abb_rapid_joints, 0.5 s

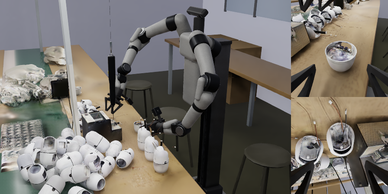R joints -61 40 -85 -93 -72 -13 -30, 481 -81 112, 48 21 -85, -11 98 18, 89. L joints -29 52 -87 -82 31 -47 -7, 313 71 53, 41 -88 -23, -91 -42 -2, 89. Camera 930 1692 857, -33 -88 -34, -94 35 0
T_ROB_R: MoveAbsJ [-61.5,40.2,-84.5,-92.7,-71.6,-13.2,-30.0], vmax, fine, tool0;
T_ROB_R: g_MoveTo 88.9;
T_ROB_L: MoveAbsJ [-28.6,52.4,-87.0,-81.7,30.7,-47.3,-6.8], vmax, fine, tool0;
T_ROB_L: g_MoveTo 89.1;

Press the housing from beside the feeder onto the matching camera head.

T_ROB_R: MoveAbsJ [-61.0,39.5,-84.7,-92.1,-72.7,-12.7,-29.8], vmax, fine, tool0;
T_ROB_R: g_MoveTo 89.6;
T_ROB_L: MoveAbsJ [-27.6,51.8,-86.5,-80.5,30.5,-47.2,-7.5], vmax, fine, tool0;
T_ROB_L: g_MoveTo 90.0;
